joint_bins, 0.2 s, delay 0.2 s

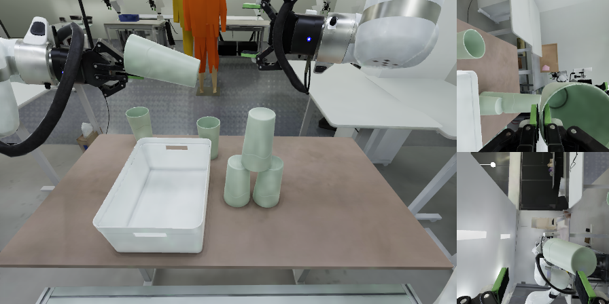R joints 54 -27 -19 -129 102 148 -23, 464 -26 489, 35 94 0, 0 -1 -100, 83. L joints -51 -47 41 -144 -57 139 13, 461 227 393, 33 -92 -20, 1 -21 98, 6. Camera -79 11 576, 78 -2 -63, -1 -100 2

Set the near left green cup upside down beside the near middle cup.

128 128 128 128 128 128 128 255 102 126 130 132 88 145 150 0
